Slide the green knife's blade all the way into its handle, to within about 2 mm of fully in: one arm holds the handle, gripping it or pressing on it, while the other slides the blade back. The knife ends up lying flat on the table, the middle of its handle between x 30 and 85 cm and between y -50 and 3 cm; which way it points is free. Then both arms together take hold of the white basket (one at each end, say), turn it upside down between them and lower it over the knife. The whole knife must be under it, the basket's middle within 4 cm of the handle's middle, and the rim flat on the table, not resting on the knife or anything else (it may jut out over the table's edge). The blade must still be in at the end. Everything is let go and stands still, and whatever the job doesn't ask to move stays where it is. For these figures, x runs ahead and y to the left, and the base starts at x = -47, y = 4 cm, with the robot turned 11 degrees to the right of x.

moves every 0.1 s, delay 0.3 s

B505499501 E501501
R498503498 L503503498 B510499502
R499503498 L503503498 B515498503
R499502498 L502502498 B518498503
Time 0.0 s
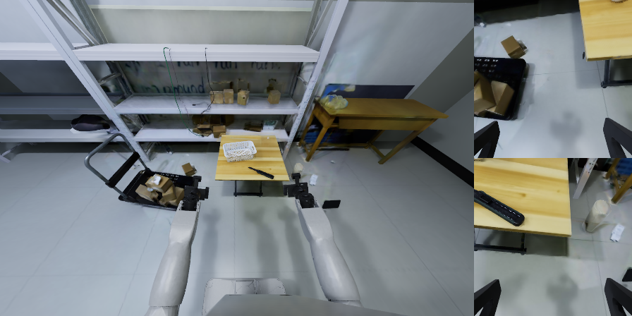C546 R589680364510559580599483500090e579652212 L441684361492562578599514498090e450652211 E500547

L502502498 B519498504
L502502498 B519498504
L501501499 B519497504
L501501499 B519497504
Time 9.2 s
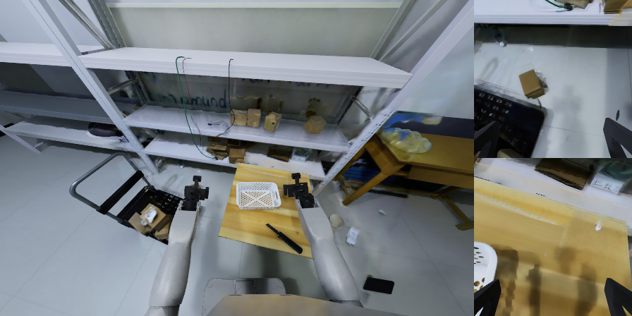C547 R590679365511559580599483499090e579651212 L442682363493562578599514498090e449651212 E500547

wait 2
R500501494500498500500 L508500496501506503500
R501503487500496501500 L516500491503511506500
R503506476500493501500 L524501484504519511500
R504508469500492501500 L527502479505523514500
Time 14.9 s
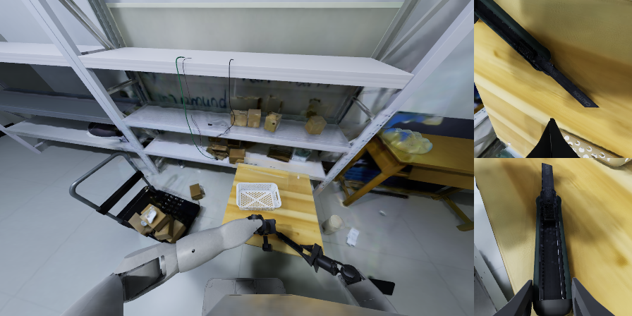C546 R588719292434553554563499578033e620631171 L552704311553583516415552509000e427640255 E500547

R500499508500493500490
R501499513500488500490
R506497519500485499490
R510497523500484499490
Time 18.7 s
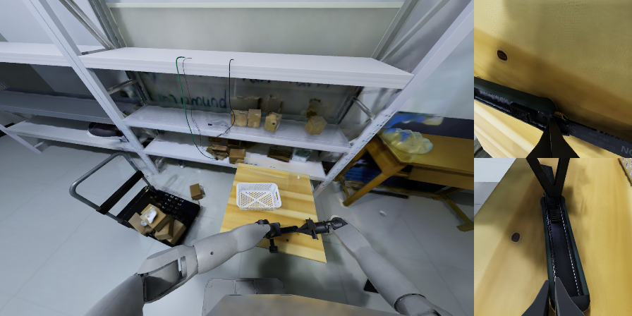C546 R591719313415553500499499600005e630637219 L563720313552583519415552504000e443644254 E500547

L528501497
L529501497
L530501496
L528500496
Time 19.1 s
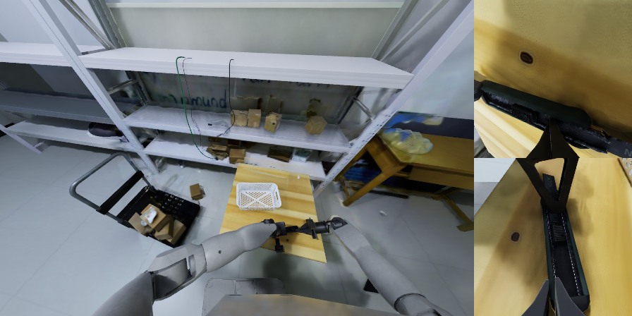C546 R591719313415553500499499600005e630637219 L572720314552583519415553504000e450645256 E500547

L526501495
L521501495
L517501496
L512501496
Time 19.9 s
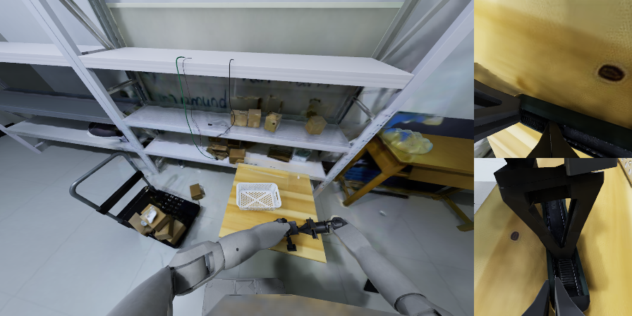C546 R591719313416554499498499600000e630637219 L585720316552583520415552503000e463645258 E500547

L500480493
L487476495
L475476497
L464482499
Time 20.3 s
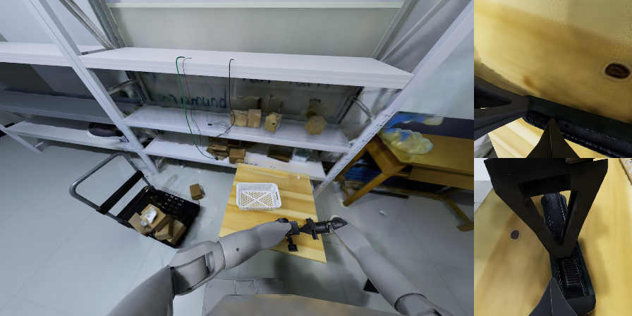C546 R591719313416553500499499600000e630636219 L586716314552583519415552504000e461645258 E500547

L462490498
L467495495
L476496494
L482496496
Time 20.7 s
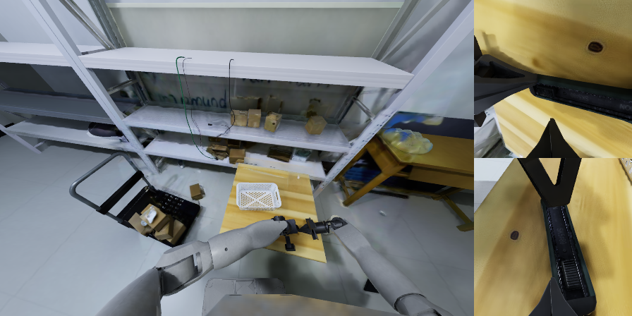C546 R591719313415553500499499600000e630637219 L576708314552583519415552504000e451644257 E500547

L486496496
L487498496
L488499497
L490500497
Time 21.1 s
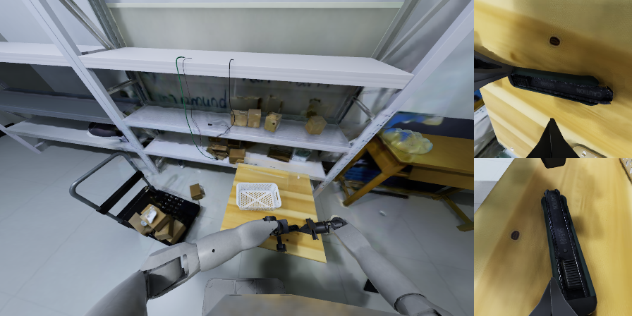C546 R591719313415553500499499600000e630637219 L568706313552583519415552504000e442644256 E500547

L492498497
L493498497
L492499496
L493499497
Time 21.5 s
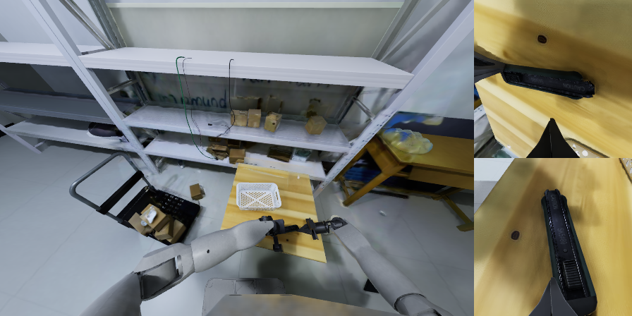C546 R591719313415553500499499600000e630637219 L563706312551584519414552504000e438643255 E500547

L496499497
L499500497
L501499497
L501499497
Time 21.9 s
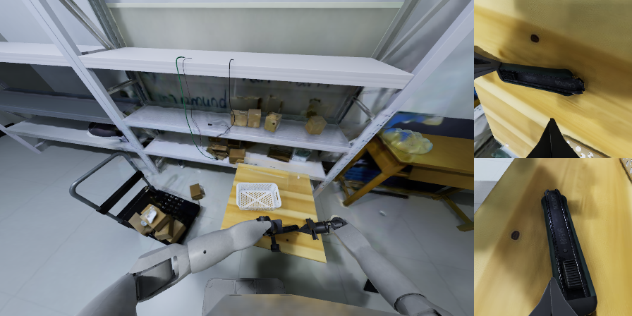C546 R591719313415553500499499600000e630637219 L560706312551584519414551504000e436643255 E500547

L501499497
L501499497
L501500498
hold
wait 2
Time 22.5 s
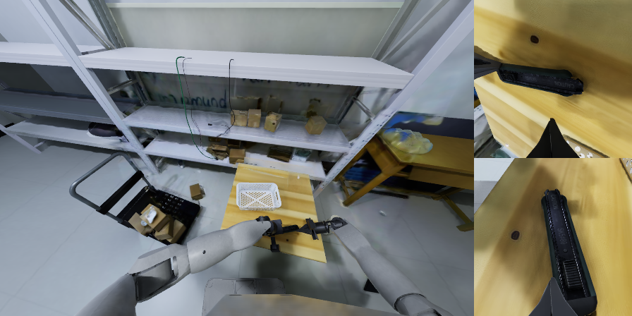C546 R591719313415553500499499600000e630636218 L561706312551584519414552504000e435642254 E500547

R500491498 L489495504500499498500
R500482496 L478489509501499495500
R500475502504498499500 L460485519501498493500
R505471511509497498500 L448484526501497493500
R505474523518495497500 L444485529501497493500
R503478531525493496500 L446486527501498492500
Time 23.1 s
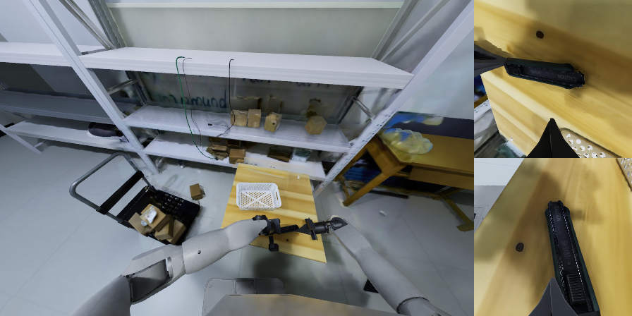C546 R589714311415553499497498600000e631636216 L555701314558579519419558504000e428640253 E500547

R500483534527493496500 L449487527500499492500
R499483535527493496500 L449488529500498493500
R498484537526492496514 L450490532501498493514
R497483540526492497508 L451491532501498492508
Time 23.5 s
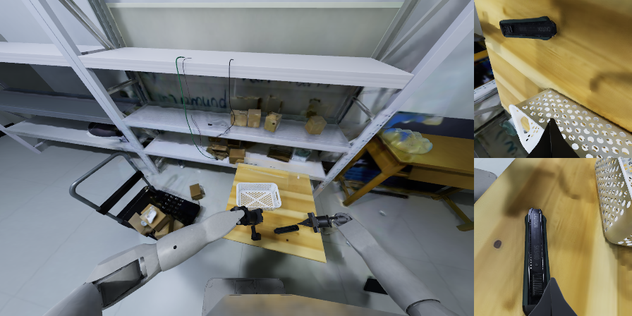C546 R591706322417556509489468594000e633634217 L535695325567571521427568502000e412634251 E500547

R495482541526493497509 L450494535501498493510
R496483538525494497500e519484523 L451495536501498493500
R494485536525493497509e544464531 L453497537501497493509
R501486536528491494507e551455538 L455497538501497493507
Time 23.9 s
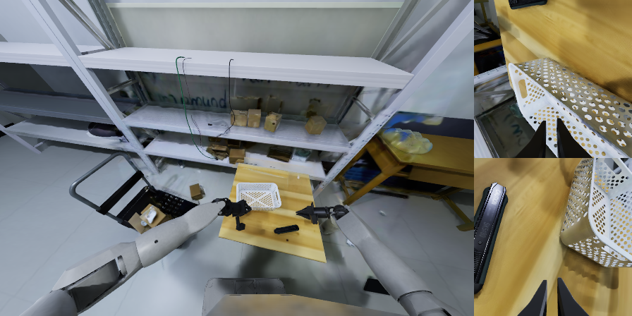C546 R591699337419555521476436573009e632635222 L517689335576561522437578502009e402627250 E500547

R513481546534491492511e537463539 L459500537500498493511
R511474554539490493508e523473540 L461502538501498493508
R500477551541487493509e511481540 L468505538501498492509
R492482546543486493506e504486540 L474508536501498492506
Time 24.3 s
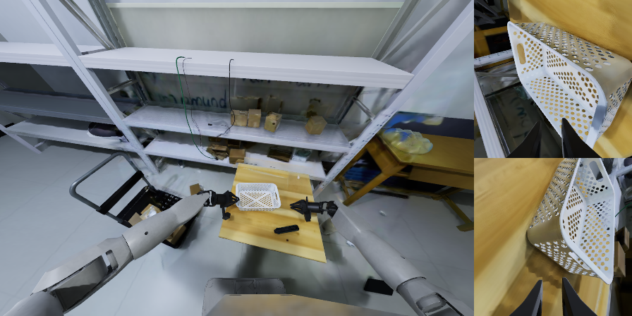C546 R586697346418550529471421555021e636631229 L501688348583551524447585500021e398623252 E500547

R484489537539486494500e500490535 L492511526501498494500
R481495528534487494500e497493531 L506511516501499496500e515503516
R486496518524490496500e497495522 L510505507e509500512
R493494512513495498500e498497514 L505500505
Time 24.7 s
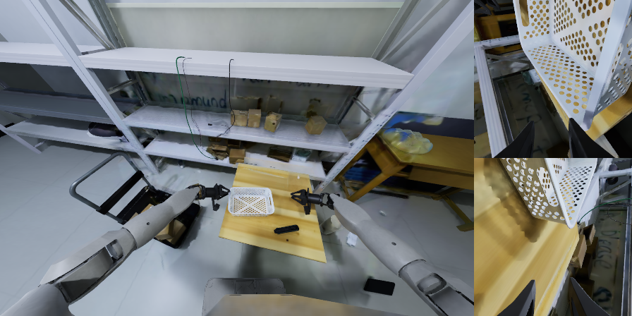C546 R585693359419543539463410522029e640626238 L488691362587542528457590500030e400623256 E500547

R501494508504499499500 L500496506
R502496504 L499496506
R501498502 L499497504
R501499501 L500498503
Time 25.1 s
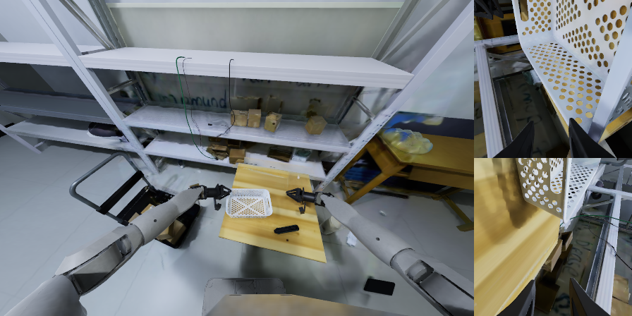C546 R581693362417538540459409500029e639625244 L492693362588540526458591500030e403624259 E500547

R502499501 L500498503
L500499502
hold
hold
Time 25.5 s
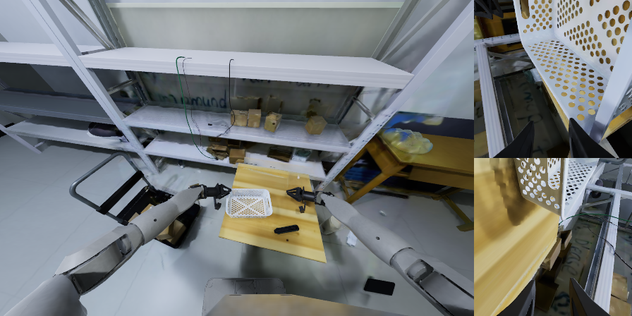C546 R581693362417538540459409500029e639624244 L492693362588540527458591500030e403624259 E500547

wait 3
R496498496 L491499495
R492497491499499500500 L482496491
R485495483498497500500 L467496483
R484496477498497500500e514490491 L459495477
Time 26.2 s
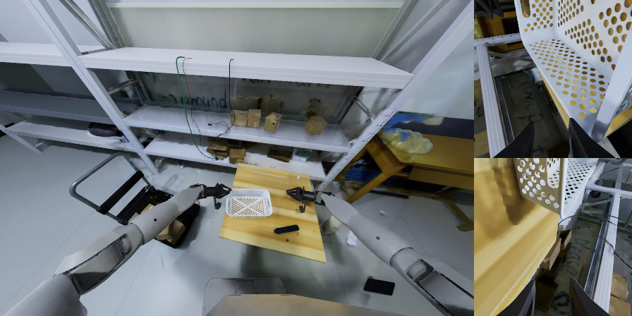C546 R581692363417538540459409500029e640624243 L491692363588539527459591501030e401623258 E500547

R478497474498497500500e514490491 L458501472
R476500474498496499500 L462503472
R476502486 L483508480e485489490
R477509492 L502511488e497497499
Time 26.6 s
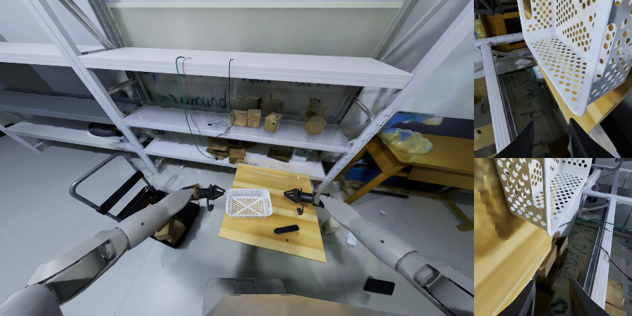C546 R574691355415539536459409500029e642623241 L478690356588539528459591501030e394619253 E500547

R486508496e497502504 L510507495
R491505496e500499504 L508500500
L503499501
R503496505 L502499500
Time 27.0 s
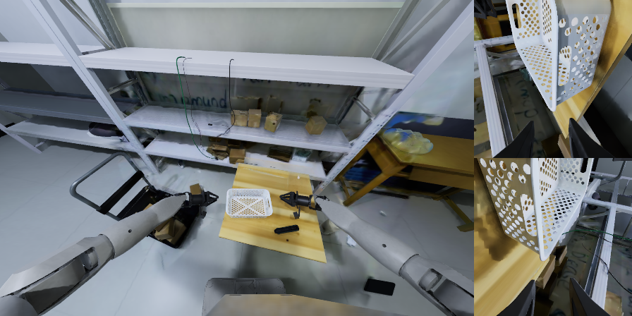C546 R566692351414538534459409499029e643623240 L474694350587541527458591500030e389616249 E500547

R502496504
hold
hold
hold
